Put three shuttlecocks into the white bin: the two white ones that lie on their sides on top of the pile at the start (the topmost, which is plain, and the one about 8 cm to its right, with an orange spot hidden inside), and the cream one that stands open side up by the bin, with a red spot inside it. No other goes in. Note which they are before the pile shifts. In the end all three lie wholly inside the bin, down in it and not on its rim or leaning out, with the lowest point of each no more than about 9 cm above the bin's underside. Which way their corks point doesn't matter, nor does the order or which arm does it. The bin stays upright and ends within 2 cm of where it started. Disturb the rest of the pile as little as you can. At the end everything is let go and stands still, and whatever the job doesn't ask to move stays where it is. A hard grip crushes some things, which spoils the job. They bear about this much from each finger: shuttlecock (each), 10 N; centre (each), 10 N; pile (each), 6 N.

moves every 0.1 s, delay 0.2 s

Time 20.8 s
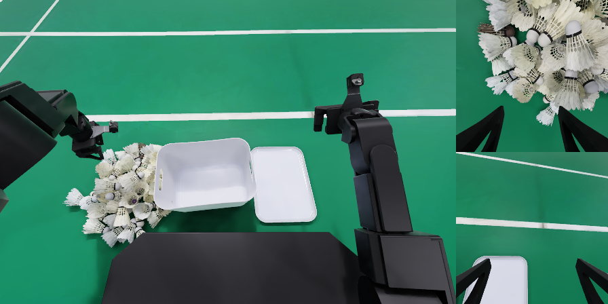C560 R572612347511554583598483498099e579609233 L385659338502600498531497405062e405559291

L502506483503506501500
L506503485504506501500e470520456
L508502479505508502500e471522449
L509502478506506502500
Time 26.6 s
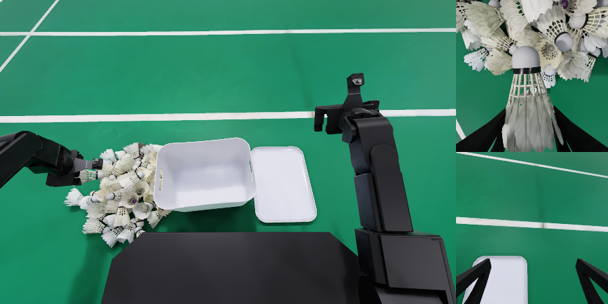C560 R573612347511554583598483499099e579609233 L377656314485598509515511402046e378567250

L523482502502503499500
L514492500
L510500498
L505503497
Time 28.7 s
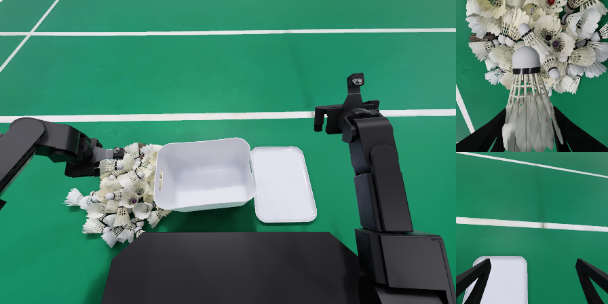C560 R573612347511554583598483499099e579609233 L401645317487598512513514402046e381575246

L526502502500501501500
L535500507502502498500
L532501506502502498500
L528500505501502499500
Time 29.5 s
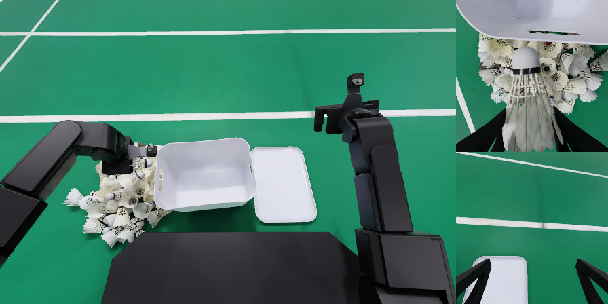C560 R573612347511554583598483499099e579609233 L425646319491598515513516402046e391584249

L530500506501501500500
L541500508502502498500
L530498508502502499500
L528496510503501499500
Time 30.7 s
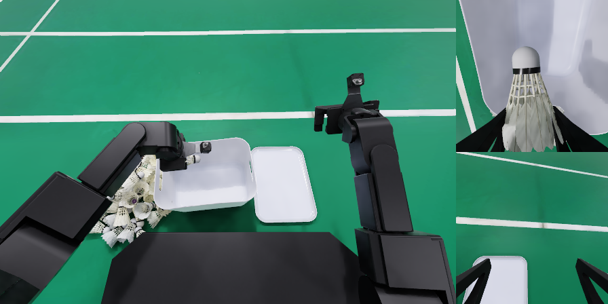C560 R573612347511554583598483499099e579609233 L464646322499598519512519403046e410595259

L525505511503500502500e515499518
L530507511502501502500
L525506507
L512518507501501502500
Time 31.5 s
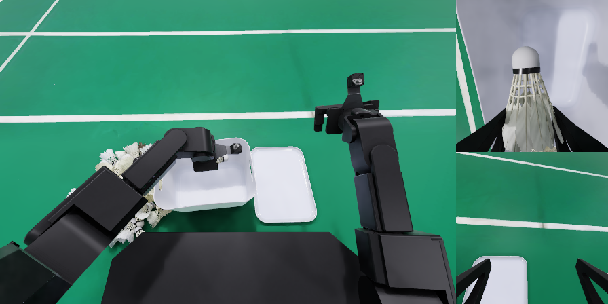C560 R573612347511554583598483499099e579609233 L482655326502597525512524404046e422598264

L494534505
L490542501499500504500
L492531501499500504500
L493530503499500504500
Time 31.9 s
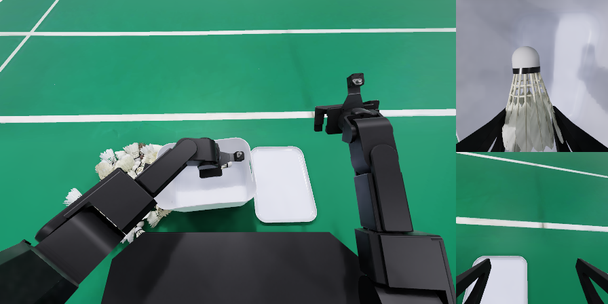C560 R573612347511554583598483499099e579609233 L484665326504597525512524404046e425598265

L493535506501500503500
L492541504499500504500
L489530503499500505500
L488527505500500505500
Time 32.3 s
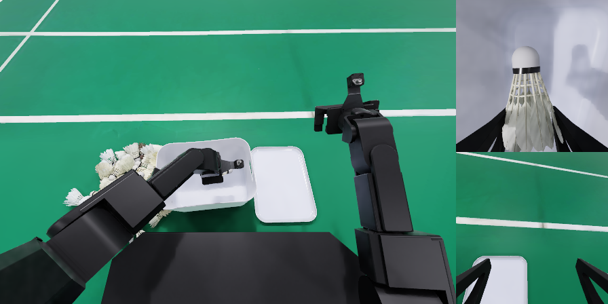C560 R573612347511554583598483499099e579609233 L485679325505597525512524404046e430599267

L490527508501500504500
L490528505499500504500
L490523505499500504500
L487518506500500505500
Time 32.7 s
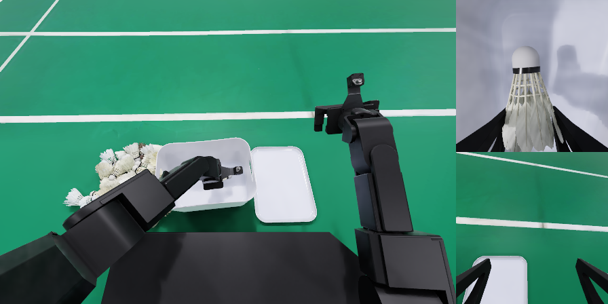C560 R573612347511554583598483499099e579609233 L485688325505597524512524404046e435599269

L488515507501500505500
L489512507501501504500
L490509507500501504500
L489507508501500504500
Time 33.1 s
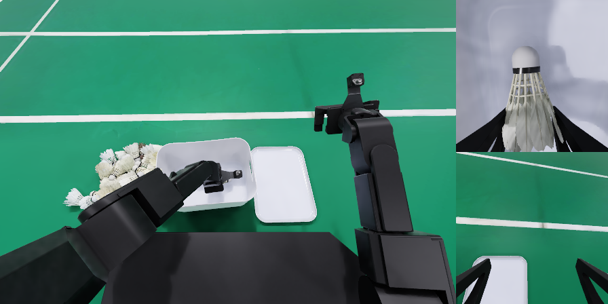C560 R573612347511554583598483499099e579609233 L485696324504597524512523403046e441598272

L490507509501500504500
L490508507501501503500
L490507508501501504500
L488504508501501504500
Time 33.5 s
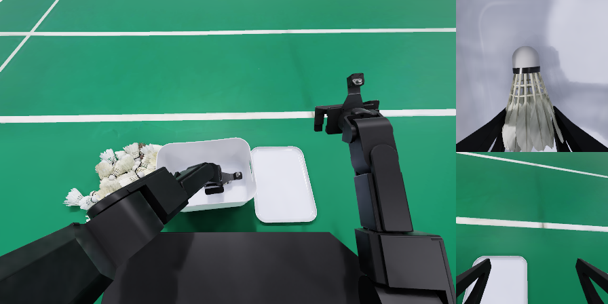C560 R573612347511554583598483499099e579609233 L485699325504597523513523403046e445597274

L489501508501501504500
L490499509502501504500
L491498510502501503500
L491498509501501503500
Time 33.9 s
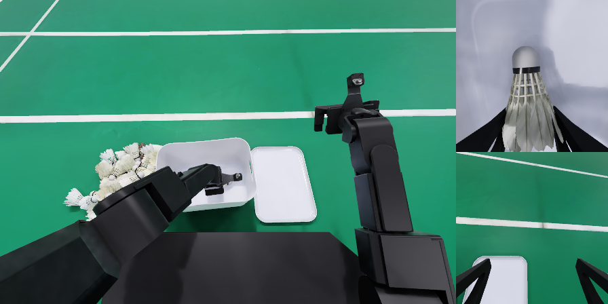C560 R573612347511554583598483499099e579609233 L484700324503597523513523403046e447597275

L491499508501501503500
L492499508
L495501503
L497501501
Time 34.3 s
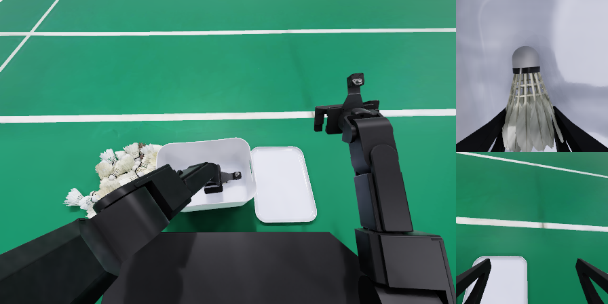C560 R573612347511554583598483499099e579609233 L483700326502597524512524404046e447596276

hold
hold
hold
L499501501500500500515
L499501500500500500515
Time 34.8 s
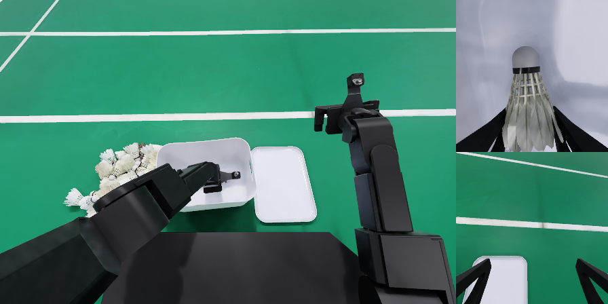C560 R573612347511554583598483499099e579609233 L482700327501597524511524404046e447596276

L499501500500500500509
hold
hold
hold
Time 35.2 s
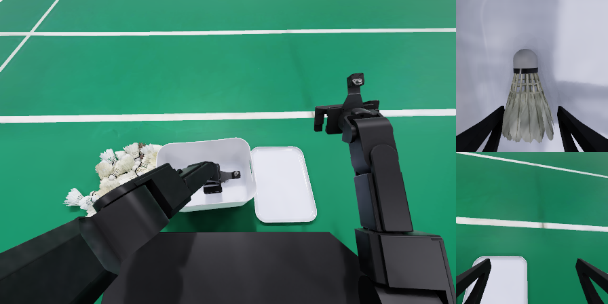C560 R573612347511554583598483499099e579609233 L482700327501597524511524404060e446596276

L501491500
L501480500
L504466502502500497500
L507462495501500496500
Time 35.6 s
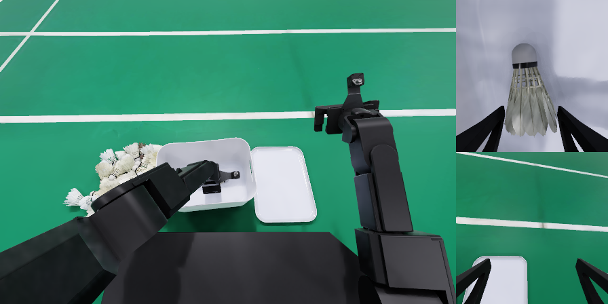C560 R573612347511554583598483499099e579609233 L480697327497597524510524403060e444596275

L510454495501500495500
L510447498501500495500
L509442501502499494500
L507442500502497494500
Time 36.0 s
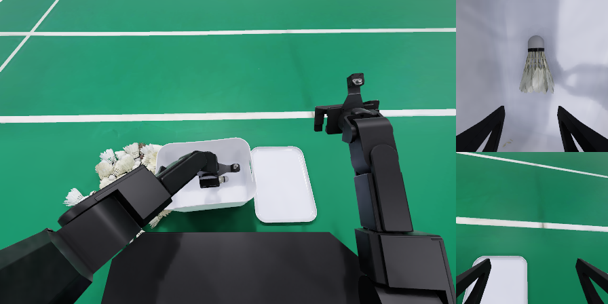C560 R573612347511554583598483499099e579609233 L480681327496597523510523403060e432597270

L502444497501495492500
L498444497501493491500
L477454497502491492476
L464465496501490491476
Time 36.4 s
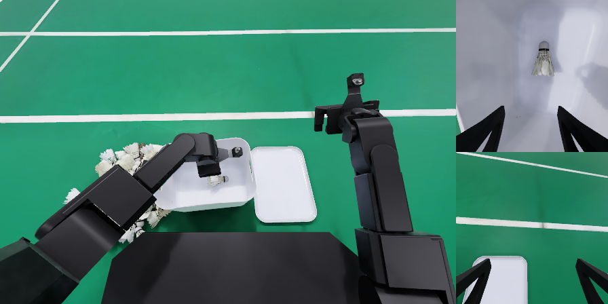C560 R573612347511554583598483499099e579609233 L481658327501597523517522404060e423598265

L454484492499491494487
L458496493500494495500
L463501492499495495500
L476502493499496497500
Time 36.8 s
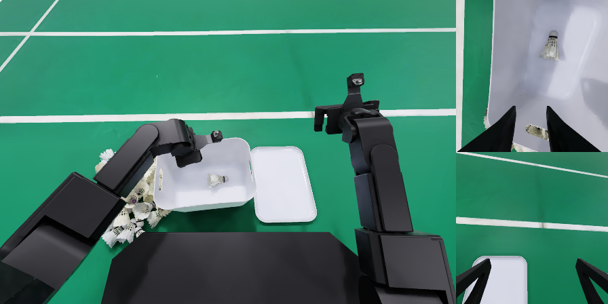C560 R573612347511554583598483499099e579609233 L466645327508597524531521407035e412596258

L474501494499496497500
L471501493499496495500
L459503492498494497500
L470503493498495499500
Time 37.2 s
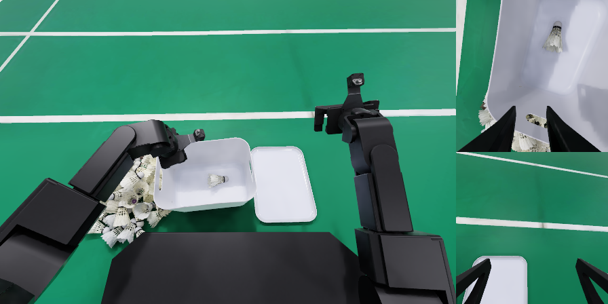C560 R573612347511554583598483498099e579609233 L457645326511596524536519408035e406594254

L474504493499496498500
L470505491498496495500
L457506490497494497500
L467504494498495499500
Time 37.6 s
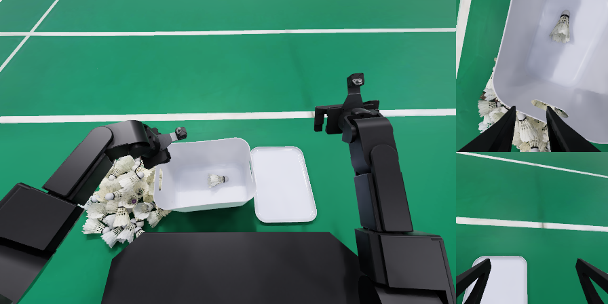C560 R573612347511554583598483498099e579609233 L446644325515596525541517410035e398591249

L471506492497495498500
L468507491497494496500
L456508490497493497500
L465507492497494499500
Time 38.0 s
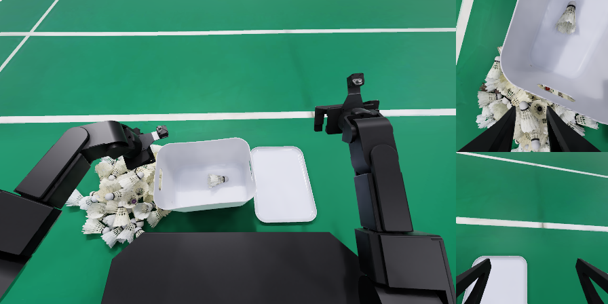C560 R573612347511554583598483498099e579609233 L436644325516595525545516412035e393587246

L469507492497494498500
L468508492498494495500
L456510490497493496500
L464508491497494499500
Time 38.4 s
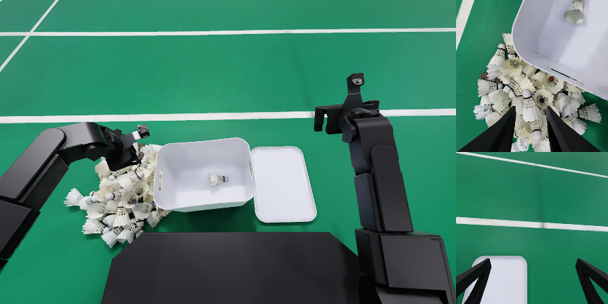C560 R573612347511554583598483498099e579609233 L424644324520595526551513415035e387583243

L474518494497493498500
L479529495497492494500
L474535494495491495500
L482524495496494497500
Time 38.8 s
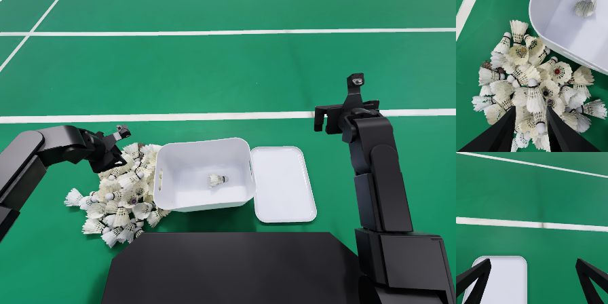C560 R573612347511554583598483499099e579609233 L412648323522594526558509419035e384580242

L494518501498496498500
L502517505499496498500
L505520502498496497500
L504519500498498498500
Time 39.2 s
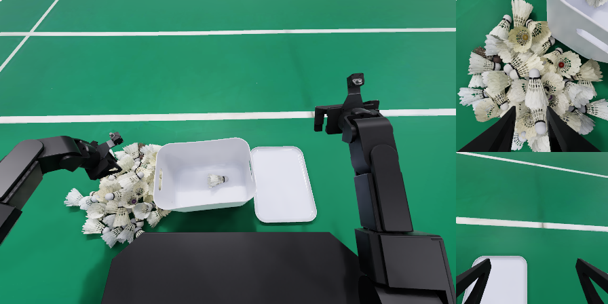C560 R573612347511554583598483499099e579609233 L407656323523594524563504423035e385581243

L500515500499498499500
L501512502
L502512500499498499500
L503511500499498498500
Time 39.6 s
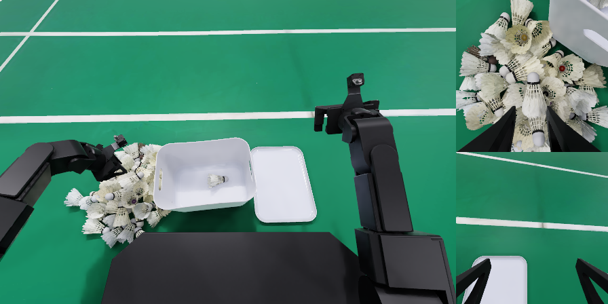C560 R573612347511554583598483499099e579609233 L408661323524594524565503424035e387583245

L502510501
L501511501499498499500
L502508501
L502505500
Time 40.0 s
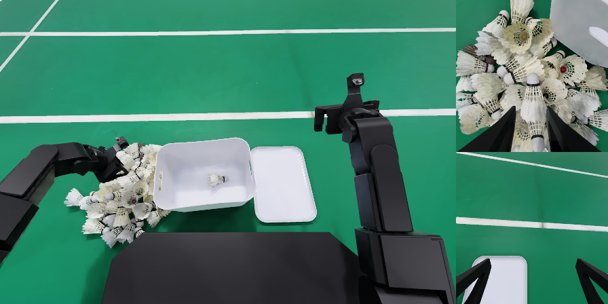C560 R573612347511554583598483499099e579609233 L408664324525594524566502425035e388583246

L502503500
L502503500
L502503500
L502503500
L501503500
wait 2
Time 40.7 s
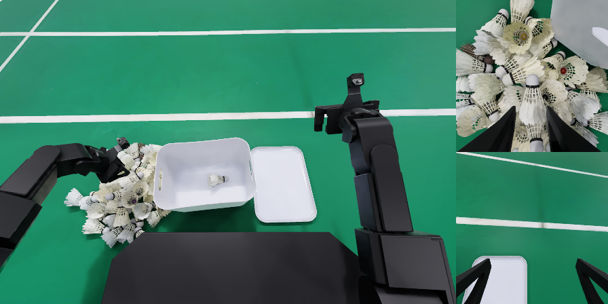C560 R573612347511554583598483499099e579609233 L408665324525594524567501425035e389584247

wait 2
L503510502
L505519504
L509530504
L509536504
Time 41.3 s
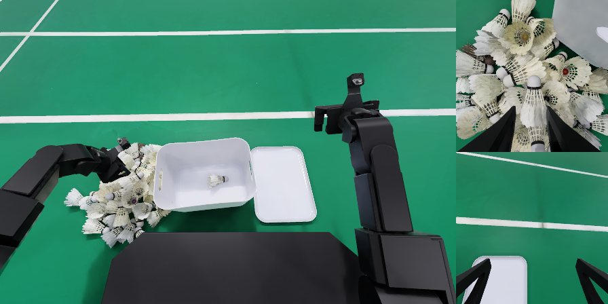C560 R573612347511554583598483499099e579609233 L409667325525593525567502425035e390584249

L505526500497499500500
L501518498496499500500
L499516500
L500516501
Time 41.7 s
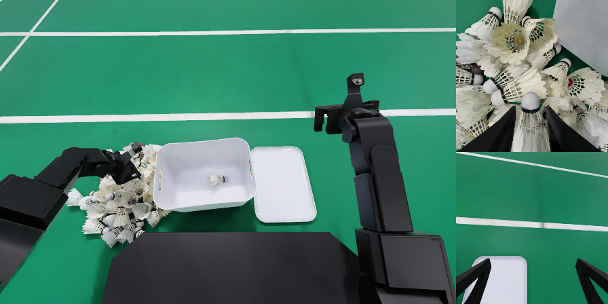C560 R573612347511554583598483498099e579609233 L413677327526594524566501425035e396586257

L504516500
L502516499
L500515500
L499509499
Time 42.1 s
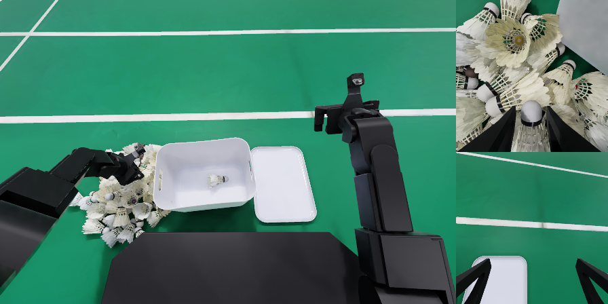C560 R573612347511554583598483499099e579609233 L414683328526594524566500425035e400586262

L499505497
L498502497500500500495
L498502497500500500495
L498502497500500500495
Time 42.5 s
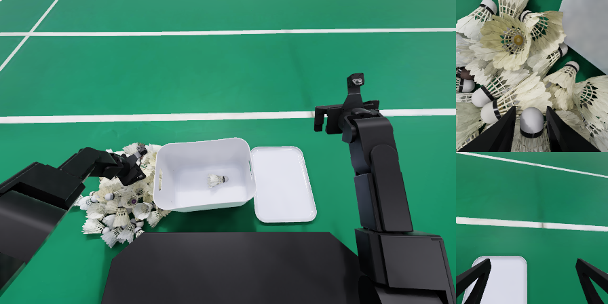C560 R573612347511554583598483499099e579609233 L414685329526594523567500425033e402585266

L498502497500500500495
L499501499500500500495
L500502499500500500495
L500502498500500500495
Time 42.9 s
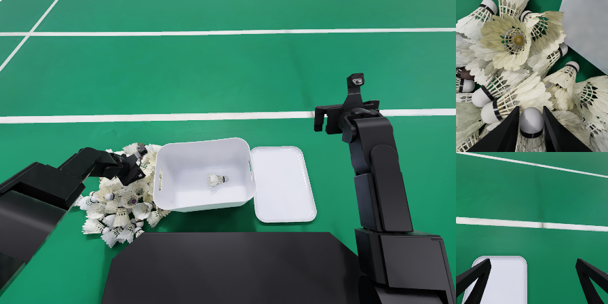C560 R573612347511554583598483499099e579609233 L414685329526594523567500425026e402585266

L500501498
L500502498
L499502498
L498494498
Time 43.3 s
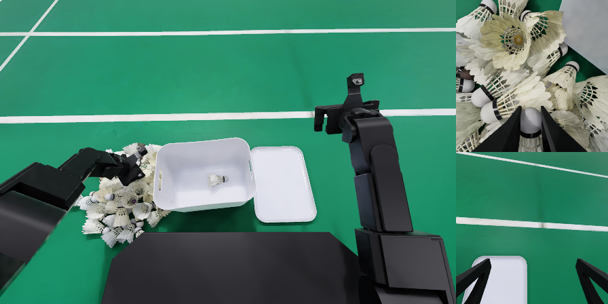C560 R573612347511554583598483499099e579609233 L414685329526594523567500425021e402586265

L498486498
L498479502
L501476506
L503467508503500499500
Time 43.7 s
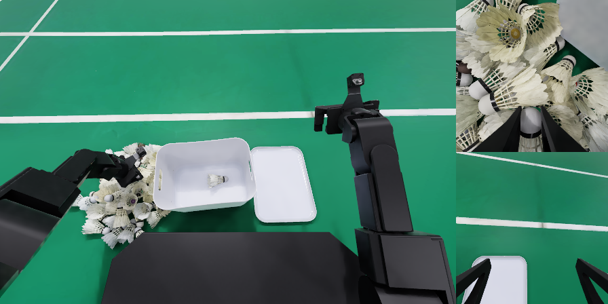C560 R573612347511554583598483499099e579609233 L413683326524595521567499426021e400586261

L503460506
L502449506503501499500
L503440508504501499500
L509439509505502499500
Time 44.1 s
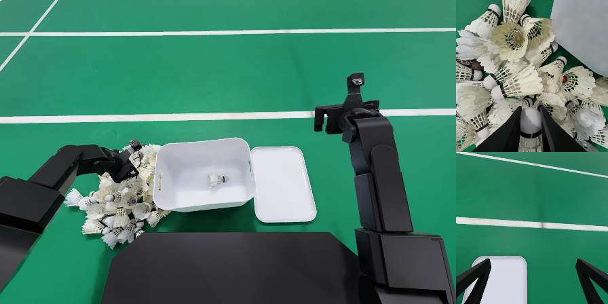C560 R573612347511554583598483499099e579609233 L413671326524595520568498427021e394586253

L514443508505502499500
L516457506504502499500
L514469505503501500500
L507484503
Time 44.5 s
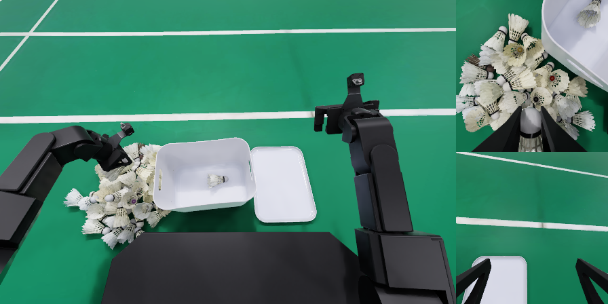C560 R573612347511554583598483499099e579609233 L416651327525595521567498426021e390585245

L503493503
L500498501
L499498501
L499498501
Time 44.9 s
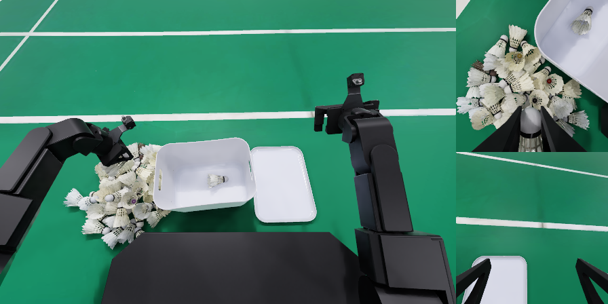C560 R573612347511554583598483499099e579609233 L419645327525594521566499425021e390585244

L499498502
hold
hold
hold
hold
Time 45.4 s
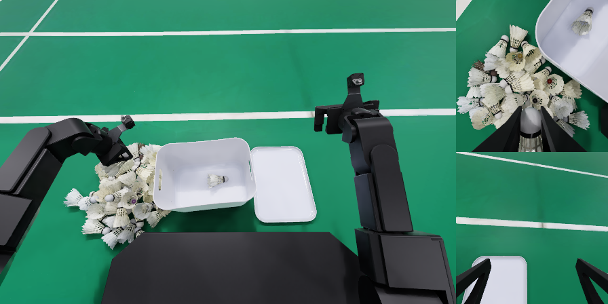C560 R573612347511554583598483499099e579609233 L419645327525594522567500426021e390586244

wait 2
L511501499501503501500
L523501499502506503500
L536503498502508504500
L545506497501510505500
L550506496501511504500
L547504497502511504500
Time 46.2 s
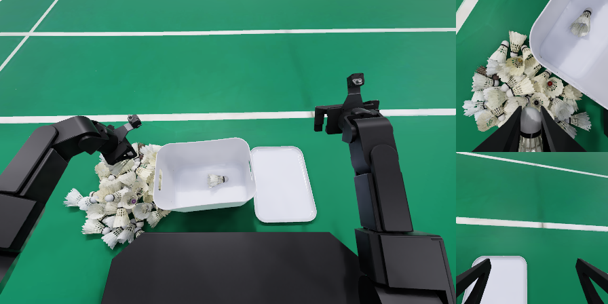C560 R573612347511554583598483499099e579609233 L427644327521595523561505421021e392588245

L544503498503511505500
L546502499503511504500
L535500501502507502500
L534500502502507503500
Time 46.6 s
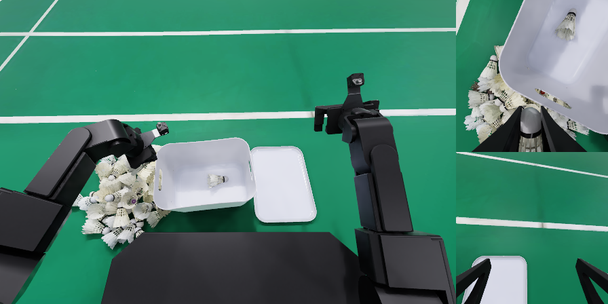C560 R573612347511554583598483499099e579609233 L442646325518596522549511414021e398592247

L535500503503509505500
L547498504503511504500
L536496506503508503500
L532503506504509503500
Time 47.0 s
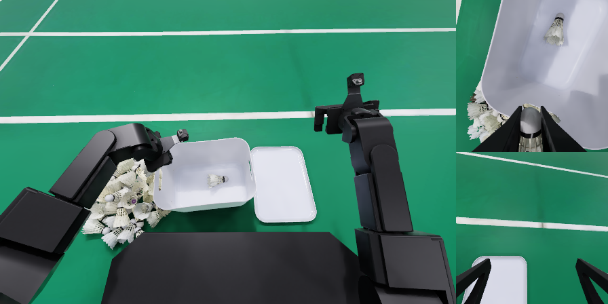C560 R573612347511554583598483499099e579609233 L452647324514597521542514410021e403594249

L531512505504511507500
L537515503502512506500
L530523504501511504500
L511534504501509506500
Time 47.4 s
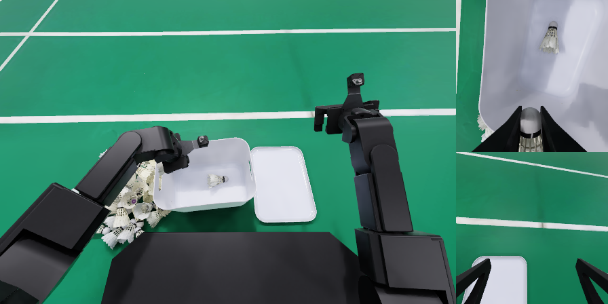C560 R573612347511554583598483499099e579609233 L464649324511596525529521407021e409596253

L503541502499509508500
L503527501498506506500
L504525503499503503500
L503531506
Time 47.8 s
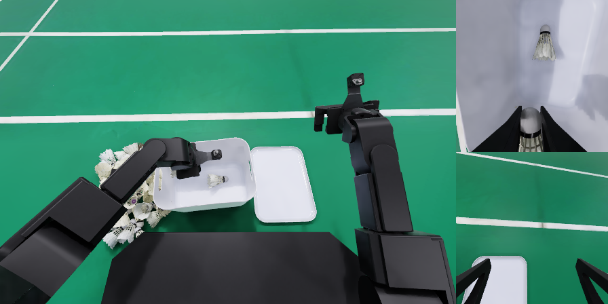C560 R573612347511554583598483499099e579609233 L469661324508596525515524404021e413597258

L500541502499501503500
L500529501499501504500
L501528502499501503500
L502532507
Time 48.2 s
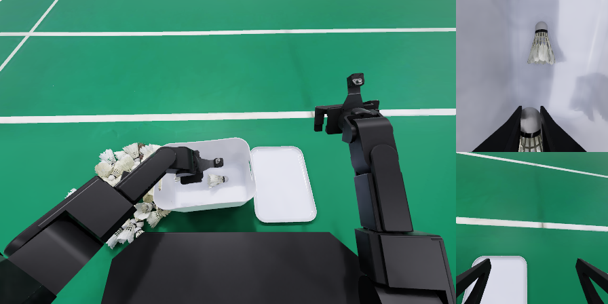C560 R573612347511554583598483499099e579609233 L469672324508597525513524404020e417597260

L500540503
L498528501498500503500
L497526502498500503500
L499525507
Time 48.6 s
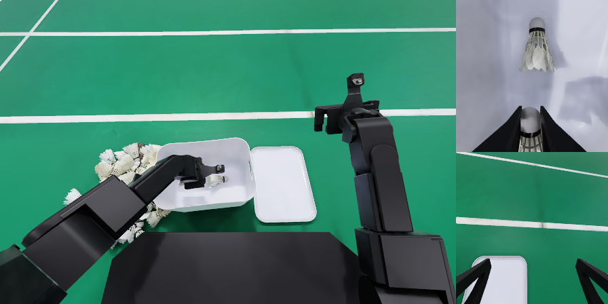C560 R573612347511554583598483499099e579609233 L470684324508596525512524404020e422598263

L500527504499501503500
L499523502499501503500
L497518503500501504500
L497514505500501503500
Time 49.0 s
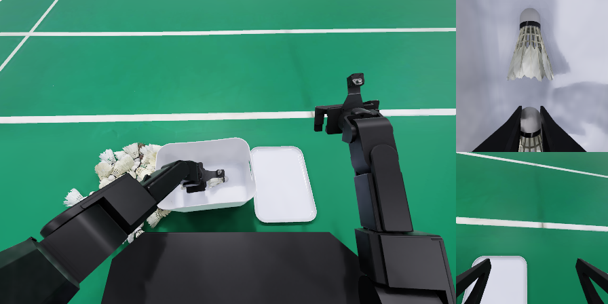C560 R573612347511554583598483499099e579609233 L470694324509597525513523404020e428598267

L500511505
L500509506500501503500
L500508506501501503500
L500507505
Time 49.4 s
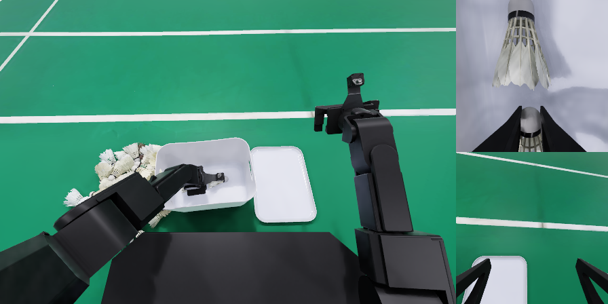C560 R573612347511554583598483499099e579609233 L470699324508597524513523404020e432598269

L499507505
L499506506
L500503507
L500500506
